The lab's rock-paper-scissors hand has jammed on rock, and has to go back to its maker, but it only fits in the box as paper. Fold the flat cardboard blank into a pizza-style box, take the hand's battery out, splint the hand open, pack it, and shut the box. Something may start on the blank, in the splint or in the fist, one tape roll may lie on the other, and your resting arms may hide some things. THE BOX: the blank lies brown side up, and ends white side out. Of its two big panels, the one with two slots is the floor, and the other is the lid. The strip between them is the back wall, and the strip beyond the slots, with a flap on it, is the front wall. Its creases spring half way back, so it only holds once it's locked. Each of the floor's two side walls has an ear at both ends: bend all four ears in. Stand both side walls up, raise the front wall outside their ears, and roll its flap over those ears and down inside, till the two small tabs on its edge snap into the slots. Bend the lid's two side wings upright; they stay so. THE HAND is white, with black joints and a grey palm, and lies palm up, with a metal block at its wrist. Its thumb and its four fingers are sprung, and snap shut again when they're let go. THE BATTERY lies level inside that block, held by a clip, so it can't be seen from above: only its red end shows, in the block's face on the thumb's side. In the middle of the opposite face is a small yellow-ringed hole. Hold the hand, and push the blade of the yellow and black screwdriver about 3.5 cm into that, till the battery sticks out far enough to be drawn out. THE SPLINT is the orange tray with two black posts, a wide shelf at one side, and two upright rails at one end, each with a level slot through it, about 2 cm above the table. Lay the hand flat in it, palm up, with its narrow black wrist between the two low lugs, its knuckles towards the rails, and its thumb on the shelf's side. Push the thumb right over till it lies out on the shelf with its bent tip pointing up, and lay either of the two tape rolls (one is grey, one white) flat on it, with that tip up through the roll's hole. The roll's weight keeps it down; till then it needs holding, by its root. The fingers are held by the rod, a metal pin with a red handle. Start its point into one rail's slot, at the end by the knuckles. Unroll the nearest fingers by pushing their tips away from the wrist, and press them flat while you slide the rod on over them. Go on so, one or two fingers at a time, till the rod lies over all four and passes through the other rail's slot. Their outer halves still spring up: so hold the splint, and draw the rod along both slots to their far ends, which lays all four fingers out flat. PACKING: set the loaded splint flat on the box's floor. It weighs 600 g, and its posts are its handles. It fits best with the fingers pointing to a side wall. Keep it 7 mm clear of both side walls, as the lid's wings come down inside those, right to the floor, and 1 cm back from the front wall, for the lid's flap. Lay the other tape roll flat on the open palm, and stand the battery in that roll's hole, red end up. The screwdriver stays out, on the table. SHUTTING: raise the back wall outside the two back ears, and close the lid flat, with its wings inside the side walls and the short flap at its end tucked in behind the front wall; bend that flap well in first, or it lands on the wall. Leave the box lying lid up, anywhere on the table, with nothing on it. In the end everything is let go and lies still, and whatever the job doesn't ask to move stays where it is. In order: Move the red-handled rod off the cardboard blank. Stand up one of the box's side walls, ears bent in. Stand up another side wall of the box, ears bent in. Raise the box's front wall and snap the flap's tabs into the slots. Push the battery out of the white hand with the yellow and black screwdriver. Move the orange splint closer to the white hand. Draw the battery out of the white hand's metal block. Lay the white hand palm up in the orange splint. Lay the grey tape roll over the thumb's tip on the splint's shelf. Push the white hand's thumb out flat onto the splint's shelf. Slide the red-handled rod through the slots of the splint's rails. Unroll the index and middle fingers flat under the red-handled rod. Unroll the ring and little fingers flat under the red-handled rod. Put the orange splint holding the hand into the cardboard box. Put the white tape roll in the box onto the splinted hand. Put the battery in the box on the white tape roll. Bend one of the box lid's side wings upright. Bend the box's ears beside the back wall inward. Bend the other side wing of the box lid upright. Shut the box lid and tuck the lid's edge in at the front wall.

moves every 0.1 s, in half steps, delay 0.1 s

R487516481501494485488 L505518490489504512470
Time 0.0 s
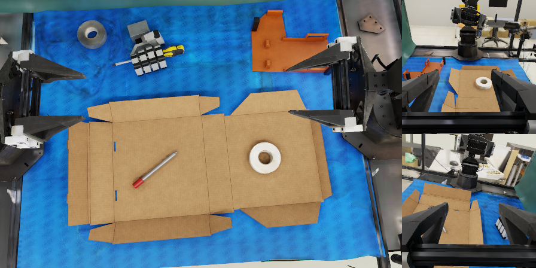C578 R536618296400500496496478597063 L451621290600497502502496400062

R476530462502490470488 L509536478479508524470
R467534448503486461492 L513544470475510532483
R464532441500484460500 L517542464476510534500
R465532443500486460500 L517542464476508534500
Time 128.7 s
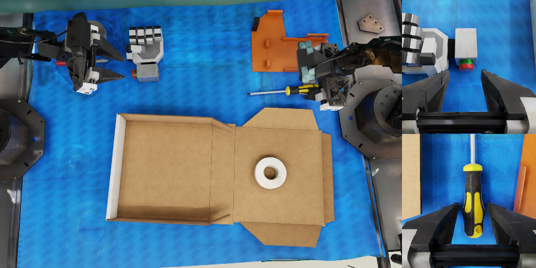C578 R563690321471596502494496600036 L450680328578562499501497400036

R516514492495500493500
R517516490495500493500
R518516491495502493500
R516514492495502493500
R517516490493500492500
R517516490493500492500
R517516490495502493500
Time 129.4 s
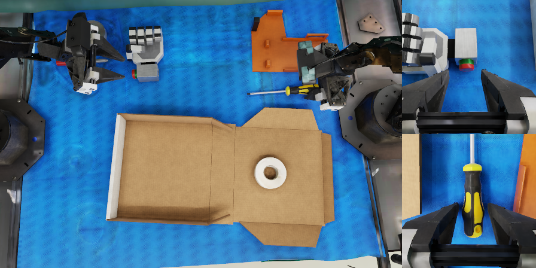C578 R563690321471596502494495600036 L450680328578562499501497400036

R516514492495502493500
R516516492495500493500
R518516491495500493500
R517516490495502493500
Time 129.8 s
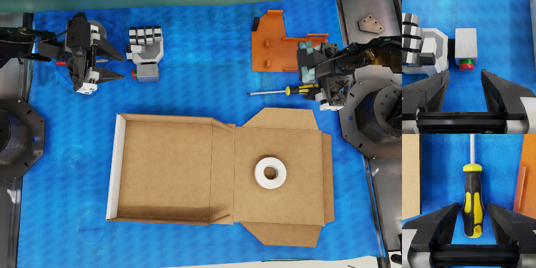C578 R563690321470595503494495600036 L450680328578562499501497400036

R517516490495502491500
R519516489493500492500
R517516490493500492500
R517516490495500493500
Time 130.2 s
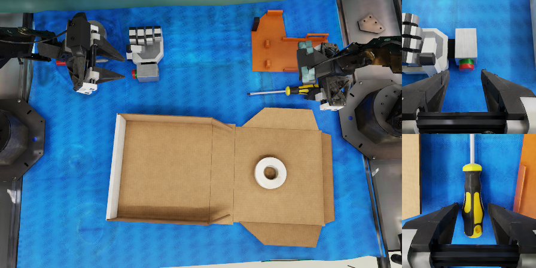C578 R563690321470596502494495600036 L450680328578562499501497400036

R516514492495502493500
R516514492495502493500
R518516491495502493500
R518516491495502493500
R518514491495502493500
R518514491495502491500
R517488490493500492500
R516460492493500492500
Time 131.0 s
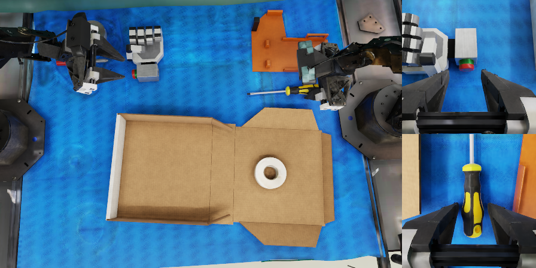C578 R563690321471596503494495600036 L450680328578562499501497400036

R510442499495502493500
R507438508497502491500
R502450525495504485488
R500462540493508481488
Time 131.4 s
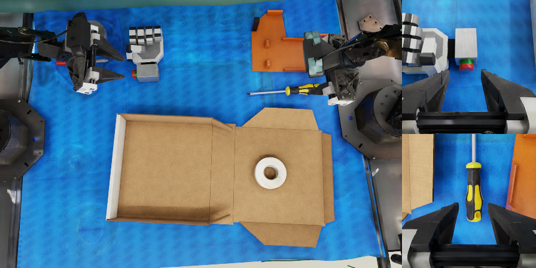C578 R563679322473596501493497600034 L450680328578562499501497400036

R496480561494510477493
R494494572492508473500
R496502559494506477500
R496508561495506480500
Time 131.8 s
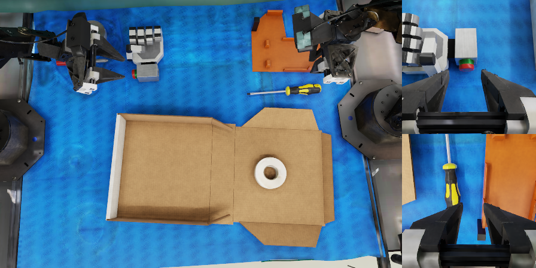C578 R562674332483599501497498600025 L450680328578562499501497400036

R493510568495504480500
R494510568495504480500
R495512570498502482500
R493514575498502482500
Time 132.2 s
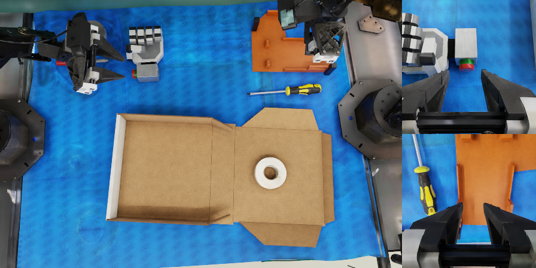C578 R559674343493600501499499600025 L450680328578562499501497400036

R496514565497502484500
R500526553497500486500
R502536542498500488500
R503536531499500490500
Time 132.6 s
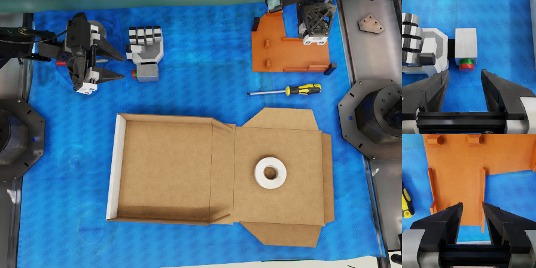C578 R557676354500600502499498600025 L450680328578562499501497400036

R507538519498500494500
R509536507
R511536502
R514534497494502496500
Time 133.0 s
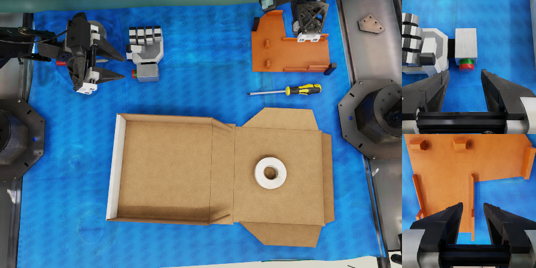C578 R556680358501600503499497600025 L450680328578562499501497400036

R517534494494502494500
R516534492494502494500
R516534492494502496500
R516532492494500496500
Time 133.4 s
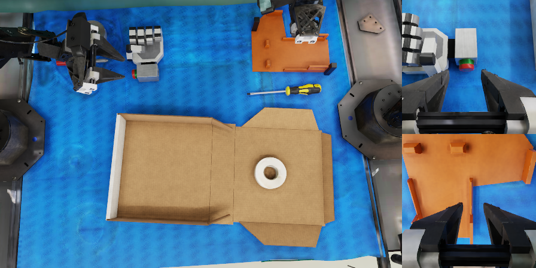C578 R556683358501600503499497600025 L450680328578562499501497400036

R516526492494502496500
R518520491494502496500
R518518491494502496500
R518516491494502494500
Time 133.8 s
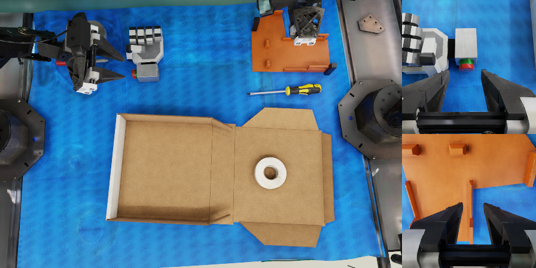C578 R556685358500600503499497600025 L450680328578562499501497400036

R518516491494502494500
R516516492494502494500
R516514492496500495500
R517514494496500495500
R516514492496502495500
R516514492494502496500
R516514492494502496500
R514514493494502496500
R516514492494502496500
R516514492494502496500
R516514492494502496500
R516514492494502496500
R516514492494502496500
R517514494496502495500
R516514492496502495500
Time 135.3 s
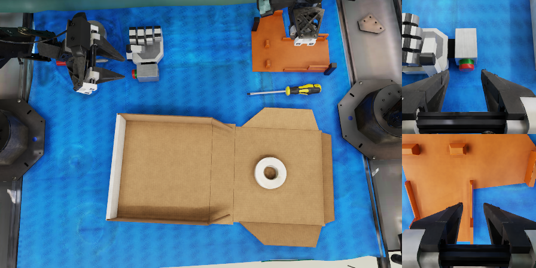C578 R556685358501600503499497600025 L450680328578562499501497400036

R513512493496500495500
R513512493496500495500
R511512494
R511512494
R511510494
R511510494
R511510494
R509516495
R506522494497500499500
R506528494
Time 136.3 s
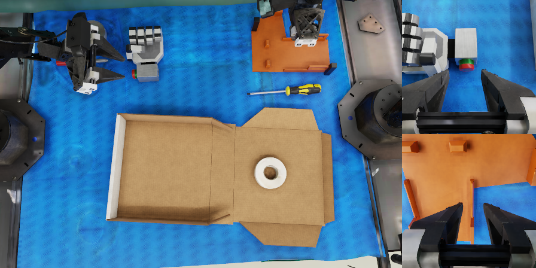C578 R556686358501600502499498600025 L450680328578562499501497400036

R506532492496502501500
R507528491
R510526492
R513526493
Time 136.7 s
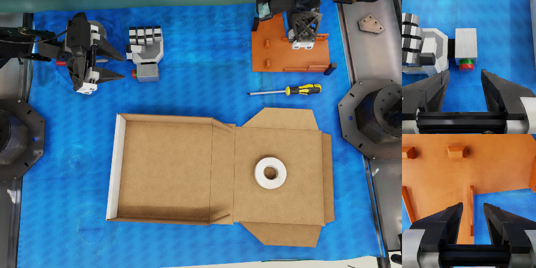C578 R556689358499600503499497600025 L450680328578562499501497400036

R513526493
R511524494
R512524492
R511520494
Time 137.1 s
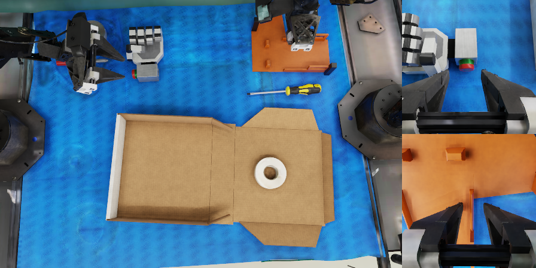C578 R556692358499600503500497600025 L450680328578562499501497400036

R510514492
R511512494
R513510493
R513510493
R513510493
R513510493
R513510493
